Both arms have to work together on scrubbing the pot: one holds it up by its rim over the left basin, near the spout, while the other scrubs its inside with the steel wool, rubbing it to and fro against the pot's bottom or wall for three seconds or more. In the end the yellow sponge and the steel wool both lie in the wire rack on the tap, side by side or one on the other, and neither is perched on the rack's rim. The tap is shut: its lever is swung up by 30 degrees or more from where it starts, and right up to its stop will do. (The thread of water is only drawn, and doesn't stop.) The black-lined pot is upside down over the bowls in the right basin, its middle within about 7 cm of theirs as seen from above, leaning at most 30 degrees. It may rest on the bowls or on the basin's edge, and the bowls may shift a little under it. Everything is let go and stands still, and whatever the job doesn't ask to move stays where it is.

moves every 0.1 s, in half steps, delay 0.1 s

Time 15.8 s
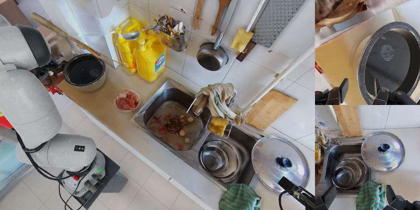C563 R606643251527588539579502439089e507594138 L358703400546586521578449536050e404579322

L518540512
L517534510
L517534507
L516534509
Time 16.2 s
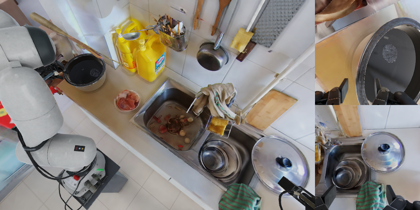C563 R606643251527588539579502439089e507594138 L362711402546586521578449536050e405581326

L514530510
L507516507500500500460
L501506502500500500460
L497498502500500500460
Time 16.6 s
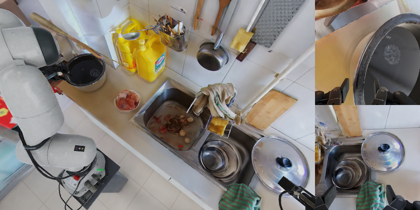C563 R606643251527588539579502439089e507594138 L365715403546586521578449536042e406583328

L500500500500500500463
L500500500500500500473
L502500499500500500483
L502500499500500500483
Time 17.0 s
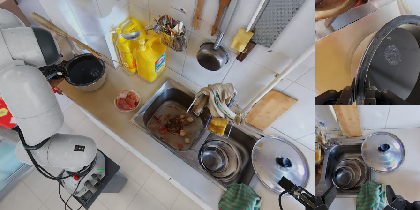C563 R606643251527588539579502439089e507594138 L364715403546586521578449536017e406583328

L502500499500500500483
R485504513497502502500 L503480493
R471508525495502503500 L505460489
R447514546490504507500 L520440466500506500490
R436514554490506510500 L537436448501512497490
R420518568486508512500 L562444425501518497490
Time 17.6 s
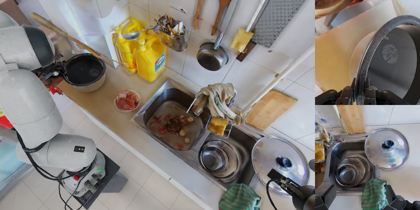C563 R599645257525591534578502437089e509591140 L367708399546586519580450533017e406578320

R416518573486508512500 L571450419500520500490
R413522575485508513500 L587462418500522500490
R413520575485508513500 L593468423500522500490
R416520575486510512500 L601480432500522500490
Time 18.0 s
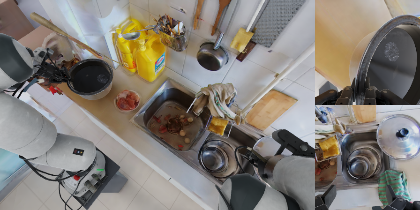C563 R581650272518595524574502433089e515582149 L383699383550586511584449520017e406569298

R415522578487510509500 L606486439501522502490
R417526577488510508500 L615492445502522499490
R417528577490512507500 L614494447500522500490
R423530578492516506500 L617494455500522500490
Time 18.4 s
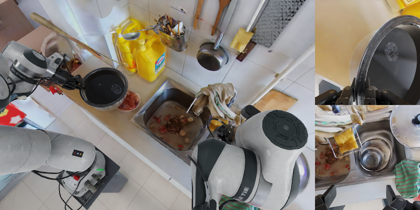C563 R564655287514598514569501428089e521573164 L406697369551586502586449505017e404567279

R424534580493516505500 L618496460500522500490
R429538583497518502500 L623496466502520499490
R431540582498518501500 L623498471502520499490
R433544583499520496500 L626496478502520499490
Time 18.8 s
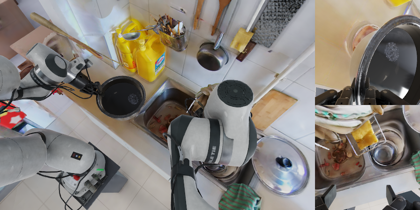C563 R548663303512599509559500420089e526568181 L430698360550586494586449490017e403567271

R434546584499522496500 L627498480499520498490
R438548587503524493500 L625500484499520498490
R441550587504524492500 L623506485499518498490
R441550587505524489500 L619514488500516500490
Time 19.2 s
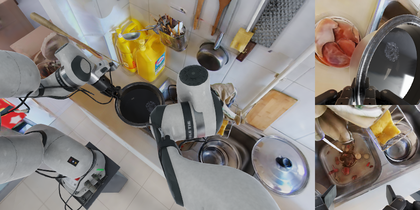C563 R534672320516598507546499411089e535568202 L456698355548586485583449476017e406566273

R441550587503526491500 L617520489502516499490
R452542575503522493500 L610524490501514497490
R460536565503518493500 L604526491501514497490
R472522541503512493500 L575518496501510497490
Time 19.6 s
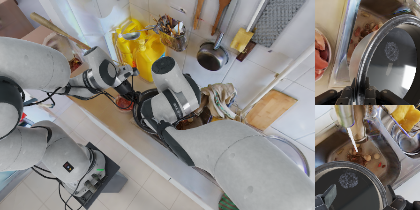C563 R522683335522597507530500405089e547574225 L479703351546586480580450466017e414566283

R479514529501508494500 L553510500499506498490
R494504516 L522500504
R502500506 L509494503
R503500501 L504494502
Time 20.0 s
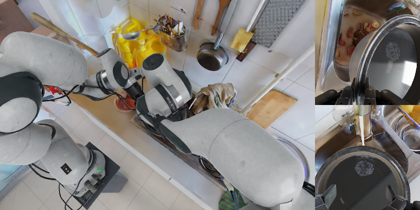C563 R519685341525597507525500403089e548578232 L487706351545587478578450463017e420566289

L504494502
L504494502
L504494502
L503496501
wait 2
